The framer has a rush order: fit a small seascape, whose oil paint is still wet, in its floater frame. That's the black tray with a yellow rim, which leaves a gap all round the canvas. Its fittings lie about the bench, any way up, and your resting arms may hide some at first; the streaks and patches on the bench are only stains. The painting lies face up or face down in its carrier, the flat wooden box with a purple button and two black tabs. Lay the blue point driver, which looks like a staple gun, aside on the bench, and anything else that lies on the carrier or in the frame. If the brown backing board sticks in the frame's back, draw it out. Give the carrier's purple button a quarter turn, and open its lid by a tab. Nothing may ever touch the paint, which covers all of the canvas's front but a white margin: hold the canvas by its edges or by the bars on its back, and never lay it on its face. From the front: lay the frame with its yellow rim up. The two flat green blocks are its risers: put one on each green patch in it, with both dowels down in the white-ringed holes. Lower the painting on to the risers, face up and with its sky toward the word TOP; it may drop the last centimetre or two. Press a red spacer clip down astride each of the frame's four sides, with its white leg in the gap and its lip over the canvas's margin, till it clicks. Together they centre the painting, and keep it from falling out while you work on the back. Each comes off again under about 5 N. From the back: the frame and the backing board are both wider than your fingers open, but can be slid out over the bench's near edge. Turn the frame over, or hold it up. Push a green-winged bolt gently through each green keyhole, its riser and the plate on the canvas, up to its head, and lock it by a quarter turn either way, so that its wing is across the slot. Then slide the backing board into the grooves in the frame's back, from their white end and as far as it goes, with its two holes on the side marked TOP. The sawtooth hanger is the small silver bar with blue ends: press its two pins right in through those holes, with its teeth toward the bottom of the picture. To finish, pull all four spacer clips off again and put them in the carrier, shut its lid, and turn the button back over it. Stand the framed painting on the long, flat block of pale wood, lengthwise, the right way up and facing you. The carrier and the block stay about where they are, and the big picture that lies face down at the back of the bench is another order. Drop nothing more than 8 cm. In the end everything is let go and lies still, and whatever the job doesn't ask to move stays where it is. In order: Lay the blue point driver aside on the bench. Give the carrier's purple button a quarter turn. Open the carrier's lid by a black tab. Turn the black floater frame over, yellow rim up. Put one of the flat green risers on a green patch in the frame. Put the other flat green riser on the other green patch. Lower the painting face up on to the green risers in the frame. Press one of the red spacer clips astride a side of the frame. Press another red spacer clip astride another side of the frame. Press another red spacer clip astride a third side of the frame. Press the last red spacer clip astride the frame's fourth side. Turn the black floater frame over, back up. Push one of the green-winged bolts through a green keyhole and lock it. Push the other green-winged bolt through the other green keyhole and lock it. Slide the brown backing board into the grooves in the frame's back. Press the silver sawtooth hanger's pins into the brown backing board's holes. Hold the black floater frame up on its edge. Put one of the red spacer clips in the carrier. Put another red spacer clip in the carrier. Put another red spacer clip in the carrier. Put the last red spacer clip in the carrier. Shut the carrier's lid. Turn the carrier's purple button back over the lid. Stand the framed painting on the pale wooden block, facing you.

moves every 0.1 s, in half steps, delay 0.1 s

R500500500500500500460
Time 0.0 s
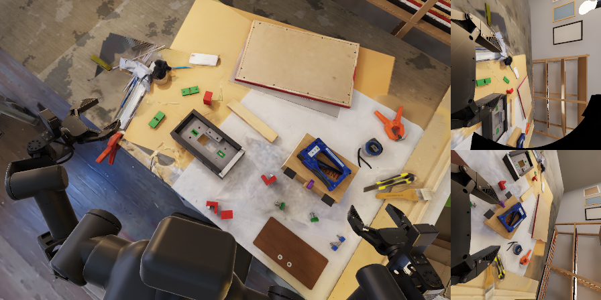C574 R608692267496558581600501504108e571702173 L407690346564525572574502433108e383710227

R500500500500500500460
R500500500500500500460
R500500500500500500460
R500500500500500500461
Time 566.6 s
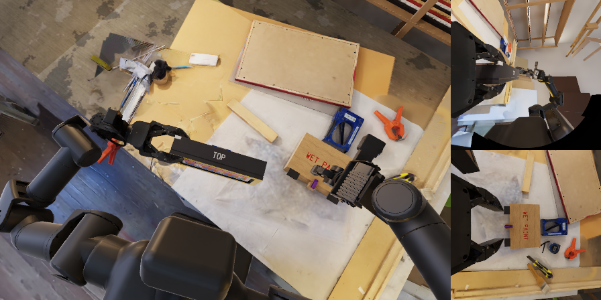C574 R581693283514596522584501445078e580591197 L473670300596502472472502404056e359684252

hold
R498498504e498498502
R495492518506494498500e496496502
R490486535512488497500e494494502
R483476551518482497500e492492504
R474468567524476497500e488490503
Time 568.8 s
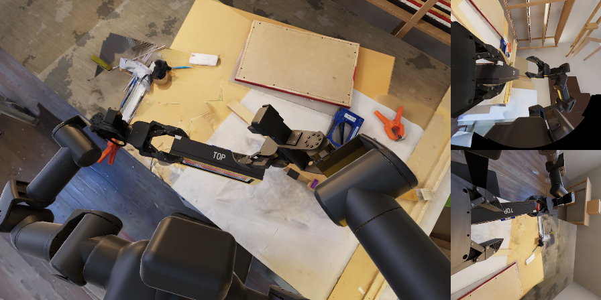C574 R508658302445577532547497588078e564579202 L473670300596502472472502404056e359684252

R473506450495468490500e488494501
R482506463494476492500e490496503
R491504479496488494500e494496502
R494502492e496498500
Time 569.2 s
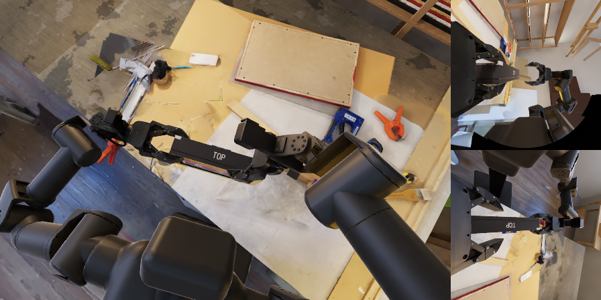C574 R503659292446582517527498596078e562578202 L473670300596502472472502404056e359684252

hold
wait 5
R494510502
R486518503
R480522503
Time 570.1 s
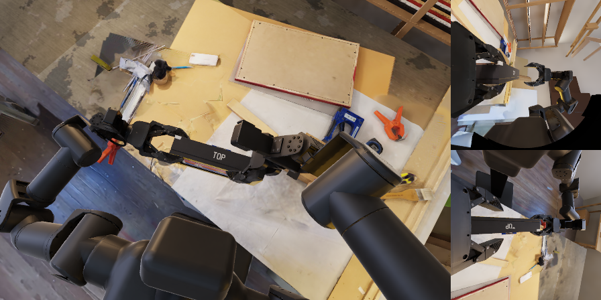C574 R502661292446583517527498596078e561578203 L473670300596502472472502404056e359684252

R482522503498500498500
R484522501
R490512499
R490510501
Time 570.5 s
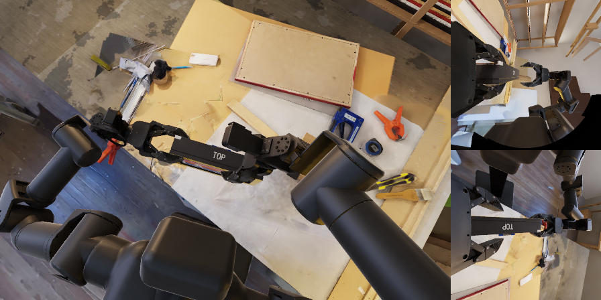C574 R500665293447583516527498596078e559577206 L473670300596502472472502404056e359684252

R488512503
R488516501
R488514501
R490512501
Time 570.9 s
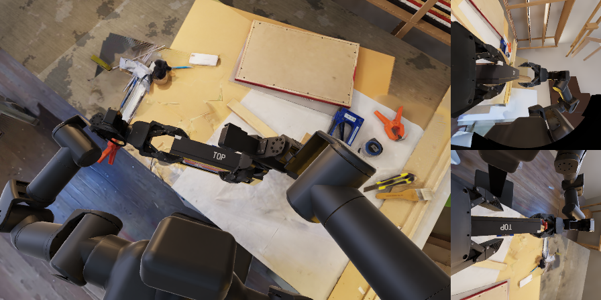C574 R498668293447583516527498596078e558577208 L473670300596502472472502404056e359684252

R490512501
R492510502
R492510502
R492508502
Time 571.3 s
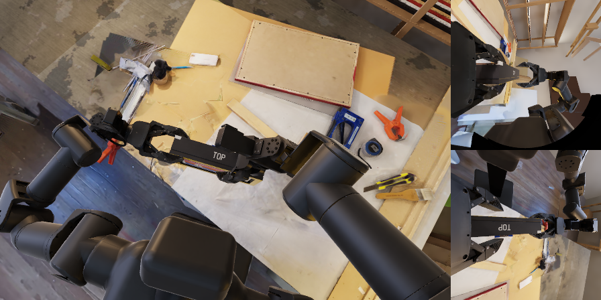C574 R496670294447583516527498596078e558577210 L473670300596502472472502404056e359684252

R492508500
R494506500
R494506502
R494506502
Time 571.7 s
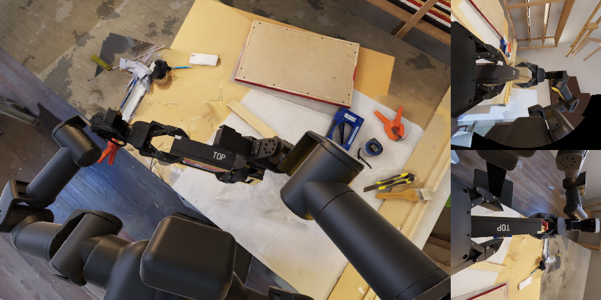C574 R495671294447584516527498596078e558577211 L473670300596502472472502404056e359684252

R494506502
R494506502
R494506500
R494506500
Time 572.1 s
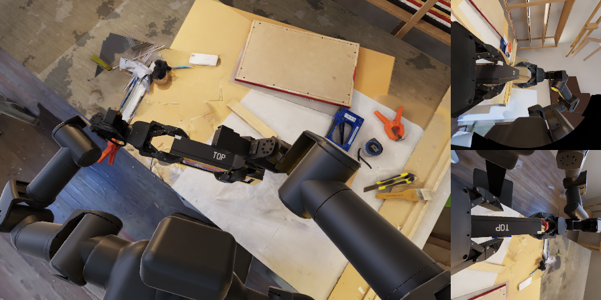C574 R495672294447583516527498596078e557578212 L473670300596502472472502404056e359684252

R492506502
R492506502
R494506502
R496504500500500500460
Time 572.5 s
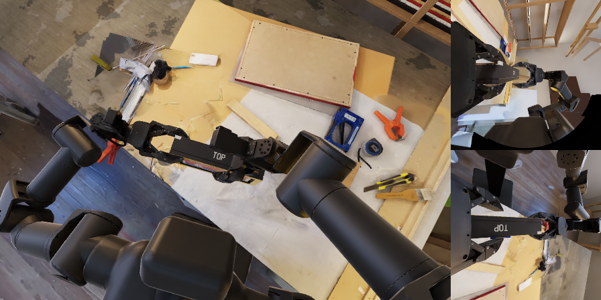C574 R493673294447583516527498596078e557578213 L473670300596502472472502404056e359684252

R498502500500500500460
R498500500500500500460
R498500500500500500460
R498500502500500500460
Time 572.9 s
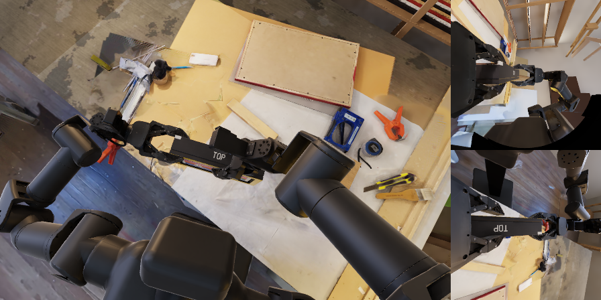C574 R493674294448584516527498596056e557578213 L473670300596502472472502404056e359684252

R498500502500500500460
R498498500
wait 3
L502500498502502500521
L502500498502500500521
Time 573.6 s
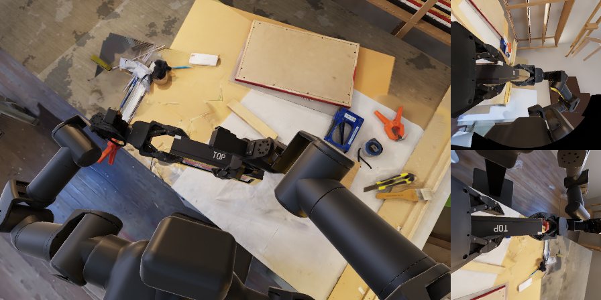C574 R493674294448584516527498596056e556577213 L474669300596502472472503404057e359684252

L500502500500500502518
L500508502498500502507
L500508502
L500508504
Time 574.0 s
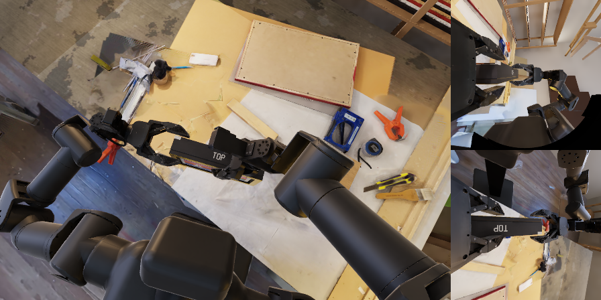C574 R493674294448584516527498596056e556577213 L474669300596501471471503404075e359684252

L500508504
L500508502
L469506510
L447506517
L459506520
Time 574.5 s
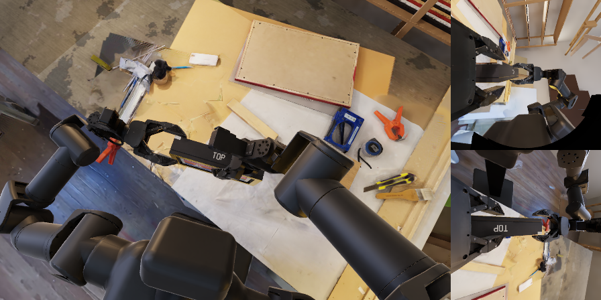C574 R493674294448584516527498596056e556577213 L468669301596502470470503405075e359684251

L467506516
L465506514
L469506516
L475506513
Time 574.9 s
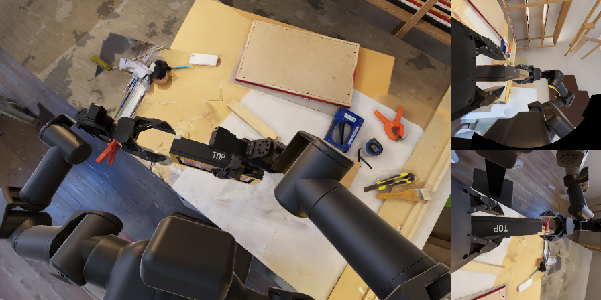C574 R493674294448584516527498596056e556577213 L462668303596502471471503404075e358684248

L477506511
L481508509
L486508507
L488506507
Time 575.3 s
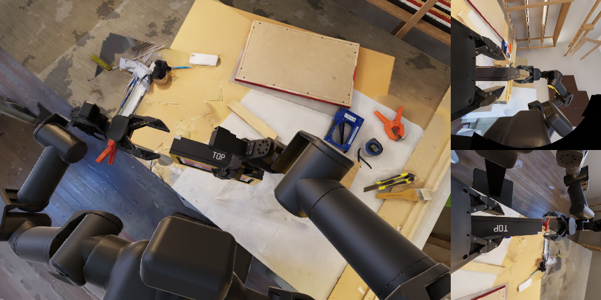C574 R493674294448584516527498596056e556577213 L458668304596502471471503404075e358684247

L490506507
L490508507
L488508507
L492506506
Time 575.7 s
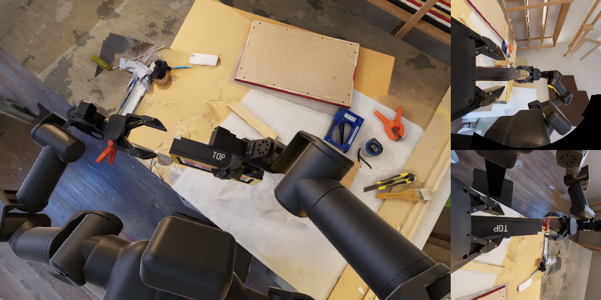C574 R493674294448584516527498596056e556577213 L456668305596502471471503404075e358684247

L496506504
L498508504
L500508502
L500508502
L500508502
L500508502
L500508502
L500506502
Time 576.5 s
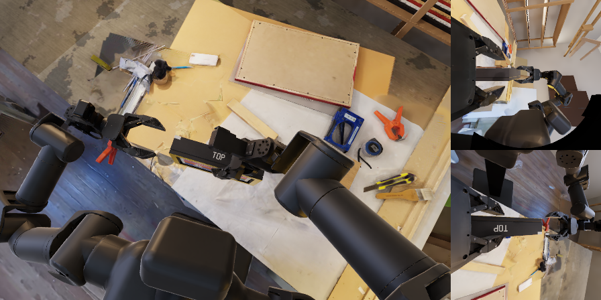C574 R493674294448584516527498596056e556577213 L456669305596502471471503404075e358684247

L500504502
hold
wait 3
R504504508e503504510
R514512531498502496490e512514531
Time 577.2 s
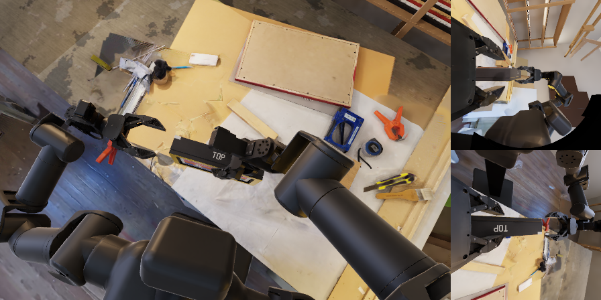C574 R493674294448584516527498596056e557578214 L456669305596502471471503404075e358684247

R527522558496506492490e520528559
R535532582494510492490e527546580
R544542597492514492490e533560592
R554552601490518493490e534574594
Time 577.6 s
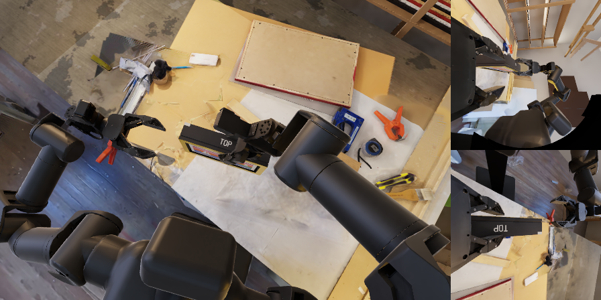C574 R502679311455588517534499594056e562586227 L456669305596502472471503404075e358684247

R556556594490520497490e531580584
R557558578490522497490e528576570
R551552555490520497490e521564551
R530536532494514500490e512542531
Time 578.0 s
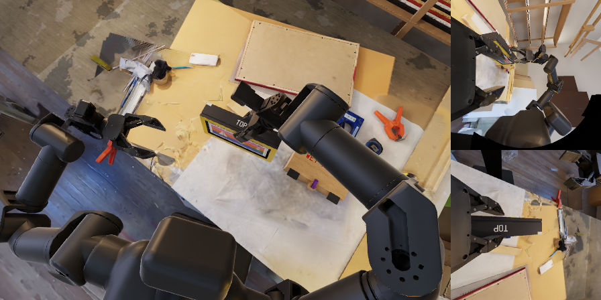C574 R513689326460590518546503589056e566598241 L456669305596502472471503404075e358684247

R509516513e505518512
hold
hold
hold
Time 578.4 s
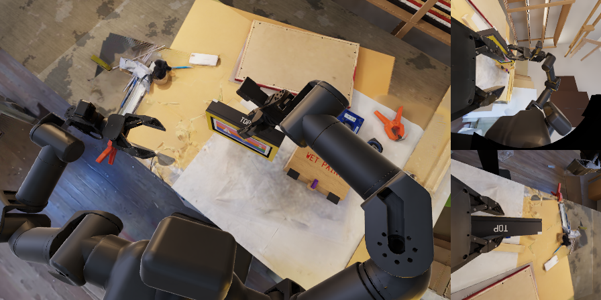C574 R515692329461590518550505586056e568605245 L456669305596502472471503404075e358684247

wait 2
R503500516502502500490e502512508
R512504559508508502490e509540525
R532512600512518505490e514574541
R555526614512528507490e517596545
R564536596507532510490e516594537
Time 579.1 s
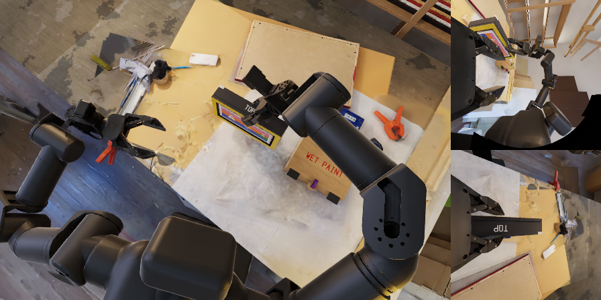C574 R523694347463588530560498580056e570614250 L456669305596502472471503404075e358684247

R549534557502524508490e509566523
R519520521500510504490e501530510
R496504504
R494498500
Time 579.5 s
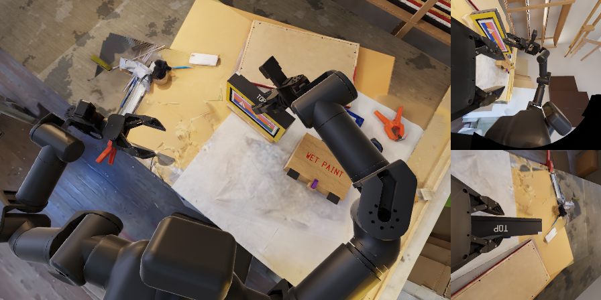C574 R530698354464587534568500573056e571624254 L456669305596502472471503404075e358684247

R494498500
R496498500
R496498502
R496498502
R496498500
R496498500
R496498500
R496498500
R496498500
R496498502
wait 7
R500502500
R500506500
R498508500
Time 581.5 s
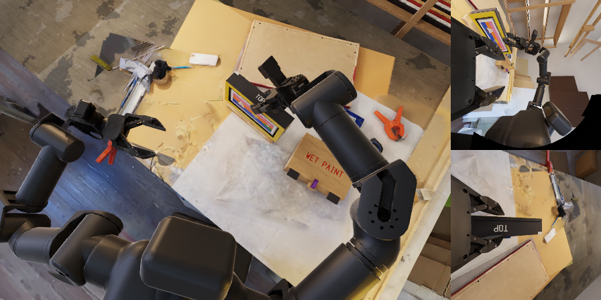C574 R529698354463586534568500573056e571624254 L456669305596502472471503404075e358684247

R498510500498500500490
R498510498
R500508498
R502508498
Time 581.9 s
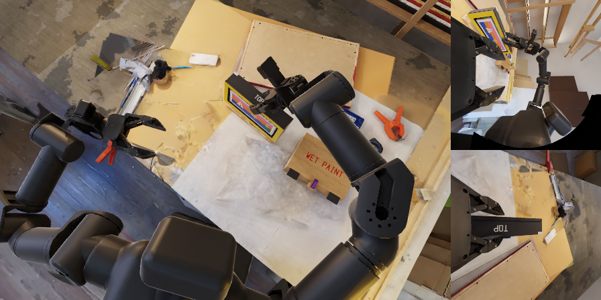C574 R528699354463586534568500574056e571624254 L456669305596502472471503404075e358684247

R502510500
R500512500
R502512498
R502512498498500498490
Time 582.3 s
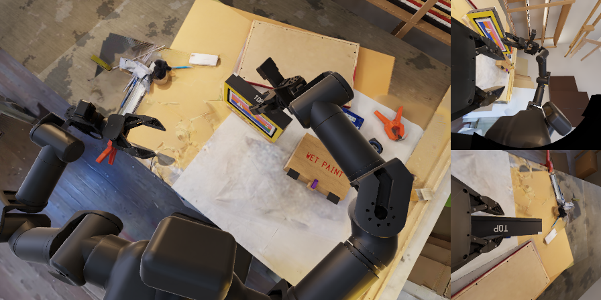C574 R528701354463586534568500574056e571625255 L456669305596502472471503404075e358684247

R502508498
R502510498
R504512498
R504512498
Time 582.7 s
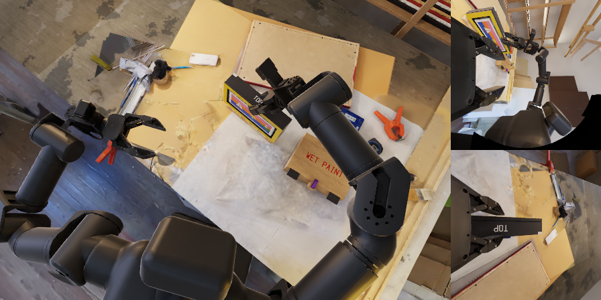C574 R527702354463587533568501574056e570625255 L456669305596502472471503404075e358684247

R502512500
R502512500
R502510498
R504510498
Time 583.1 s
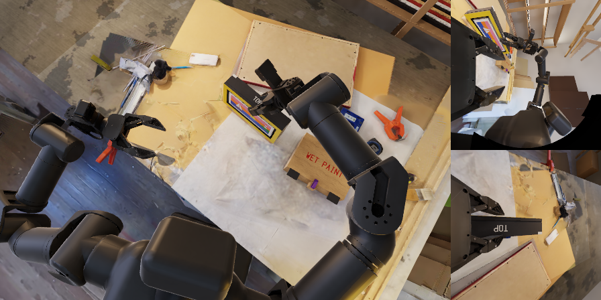C574 R527703354463587533568501574056e570626255 L456669305596502472471503404075e358684247

R504512498
R504512498
R504512498
R504512498
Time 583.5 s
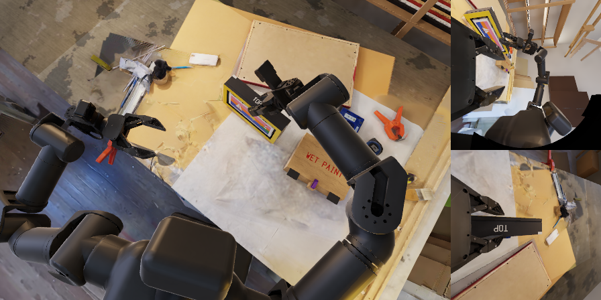C574 R527704354463587533568501574056e570627255 L456669305596502472471503404075e358684247

R504510498
R504510498
R504510498
R504510498
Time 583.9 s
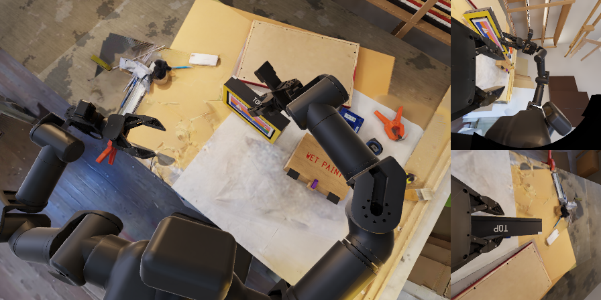C574 R527705354463587533568501574056e570627255 L456669305596502472471503404075e358684247

R504510498
R504510498
R504512498
R504510498
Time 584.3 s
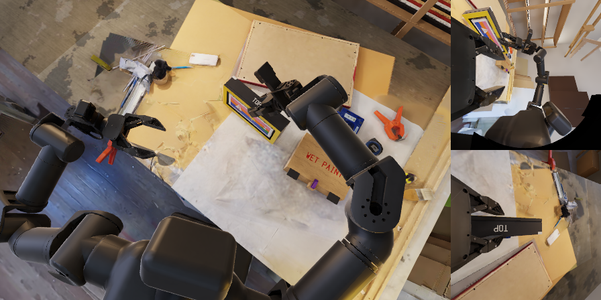C574 R527706354463587533568501574056e571628256 L456669305596502472471503404075e358684247

R504510498
R504510498
R504512498
R506510498
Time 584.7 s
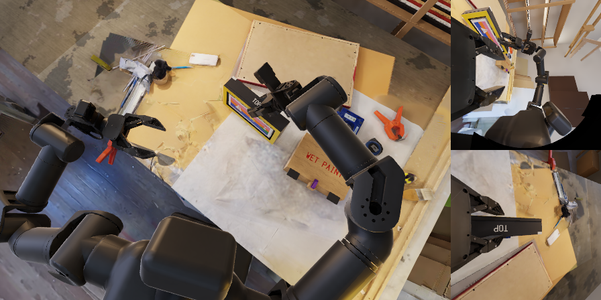C574 R527706354463587533568501574056e571628256 L456669305596502472471503404075e358684247

R506510496
R506510496
R506510496
R506510498
R506510498
R500500500500500500490
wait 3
R500502500500500500525
R500502500500500500525
R500502500500500500522
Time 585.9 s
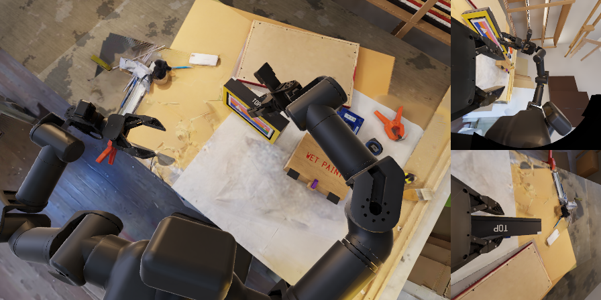C574 R527706355463586534567501574064e571628256 L456669305596502472471503404075e358684247

R502502498498500500509
R502504498
R502504498
R502504496
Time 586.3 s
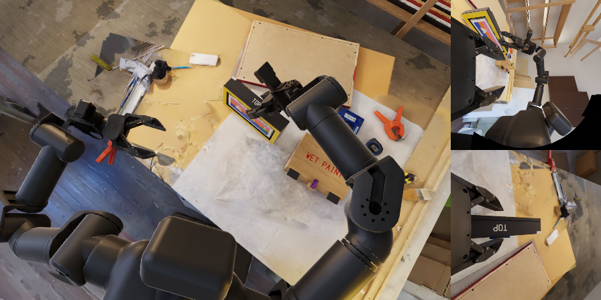C574 R527706355462586534567501574079e571627255 L456669305596502472471503404075e358684247

R502504496
R513476485
R526448475
R538416470
R542402464
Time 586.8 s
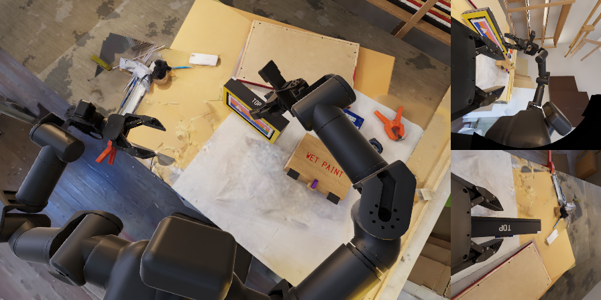C574 R530699351462587533567501574079e573624253 L456669305596502472471503404075e358684247

R527436478
R510478495
R500504494
R500506496
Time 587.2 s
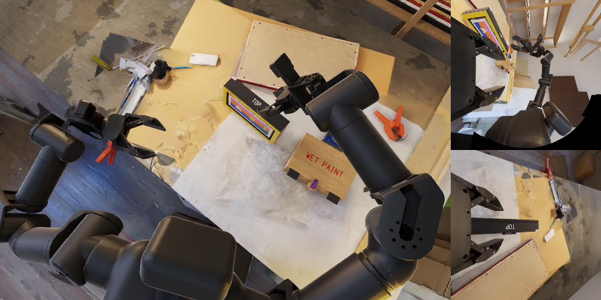C574 R534689348462586534567501574079e576619248 L456669305596502472471503404075e358684247

R500504496
R502504496
R502504496
R500504496
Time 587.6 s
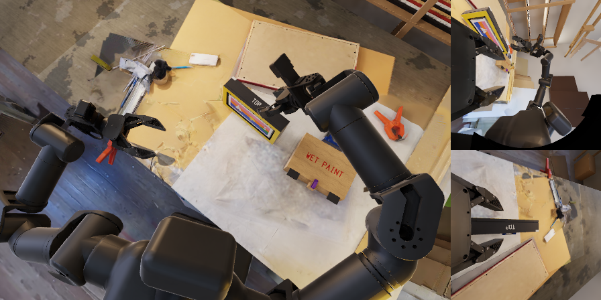C574 R534689348462586534567501574079e576619248 L456669305596502472471503404075e358684247

R500504496
R502504496
R502504496
R500504496
